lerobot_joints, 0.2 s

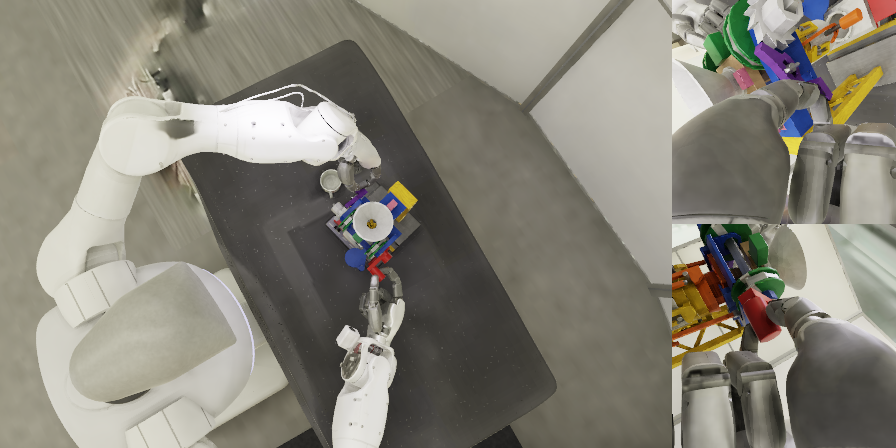R joints 80 -59 -15 100 13 0 17, 492 -85 260, 14 92 36, -70 -17 70, 16, tips -45 -86 192, -43 -108 192, -23 -77 97, -4 -81 91, 15 -88 82. L joints 128 -24 -49 69 -14 32 -19, 552 100 289, -32 -40 -86, 89 19 -42, 0, tips -37 93 189, -37 99 188, -21 75 100, -1 76 94, 18 83 84. Camera 385 -87 1322, 8 14 -99, 87 -50 0
{"right_j1.pos": 80.2, "right_j2.pos": -58.5, "right_j3.pos": -14.8, "right_j4.pos": 100.0, "right_j5.pos": 13.3, "right_j6.pos": 0.1, "right_j7.pos": 17.1, "right_grip.pos": 17, "right_thumb_x.pos": -45.2, "right_thumb_y.pos": -85.8, "right_thumb_z.pos": 192.2, "right_index_x.pos": -42.7, "right_index_y.pos": -107.5, "right_index_z.pos": 192.3, "right_middle_x.pos": -23.1, "right_middle_y.pos": -77.4, "right_middle_z.pos": 96.7, "right_ring_x.pos": -3.6, "right_ring_y.pos": -80.5, "right_ring_z.pos": 90.8, "right_little_x.pos": 15.5, "right_little_y.pos": -87.7, "right_little_z.pos": 82.0, "left_j1.pos": 128.5, "left_j2.pos": -23.5, "left_j3.pos": -49.0, "left_j4.pos": 69.3, "left_j5.pos": -14.0, "left_j6.pos": 32.1, "left_j7.pos": -18.8, "left_grip.pos": 0, "left_thumb_x.pos": -36.6, "left_thumb_y.pos": 93.4, "left_thumb_z.pos": 189.0, "left_index_x.pos": -37.3, "left_index_y.pos": 98.6, "left_index_z.pos": 188.0, "left_middle_x.pos": -20.6, "left_middle_y.pos": 75.4, "left_middle_z.pos": 100.5, "left_ring_x.pos": -1.0, "left_ring_y.pos": 76.1, "left_ring_z.pos": 94.2, "left_little_x.pos": 18.2, "left_little_y.pos": 82.8, "left_little_z.pos": 84.5}

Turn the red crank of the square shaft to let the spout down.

{"right_j1.pos": 80.2, "right_j2.pos": -58.5, "right_j3.pos": -14.8, "right_j4.pos": 100.0, "right_j5.pos": 13.3, "right_j6.pos": 0.1, "right_j7.pos": 17.1, "right_grip.pos": 9, "right_thumb_x.pos": -45.4, "right_thumb_y.pos": -85.2, "right_thumb_z.pos": 192.5, "right_index_x.pos": -42.7, "right_index_y.pos": -107.6, "right_index_z.pos": 192.3, "right_middle_x.pos": -23.1, "right_middle_y.pos": -77.5, "right_middle_z.pos": 96.7, "right_ring_x.pos": -3.6, "right_ring_y.pos": -80.5, "right_ring_z.pos": 90.8, "right_little_x.pos": 15.5, "right_little_y.pos": -87.7, "right_little_z.pos": 82.0, "left_j1.pos": 128.2, "left_j2.pos": -23.5, "left_j3.pos": -49.0, "left_j4.pos": 69.1, "left_j5.pos": -14.2, "left_j6.pos": 31.8, "left_j7.pos": -18.5, "left_grip.pos": 0, "left_thumb_x.pos": -36.7, "left_thumb_y.pos": 93.2, "left_thumb_z.pos": 189.2, "left_index_x.pos": -37.3, "left_index_y.pos": 98.6, "left_index_z.pos": 188.0, "left_middle_x.pos": -20.6, "left_middle_y.pos": 75.4, "left_middle_z.pos": 100.5, "left_ring_x.pos": -1.0, "left_ring_y.pos": 76.1, "left_ring_z.pos": 94.3, "left_little_x.pos": 18.2, "left_little_y.pos": 82.8, "left_little_z.pos": 84.5}
